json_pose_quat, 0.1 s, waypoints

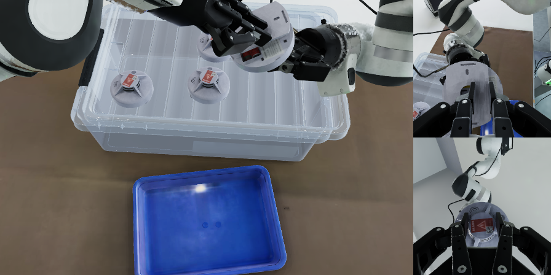R 413 -40 452, -55 71 45, -75 -65 11, 45. L 393 -27 521, 20 -74 -65, -97 -22 -5, 21. Camera 1 13 910, 50 4 -87, 7 -100 -1
{"right": {"position": [0.413, -0.040, 0.452], "rotation": [0.327, -0.457, 0.260, 0.786], "gripper": 0.045}, "left": {"position": [0.393, -0.027, 0.521], "rotation": [0.245, 0.702, -0.574, 0.342], "gripper": 0.021}}

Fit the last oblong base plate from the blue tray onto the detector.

{"right": {"position": [0.413, -0.041, 0.451], "rotation": [0.328, -0.457, 0.261, 0.784], "gripper": 0.005}, "left": {"position": [0.387, -0.029, 0.520], "rotation": [0.226, 0.713, -0.569, 0.341], "gripper": 0.000}}
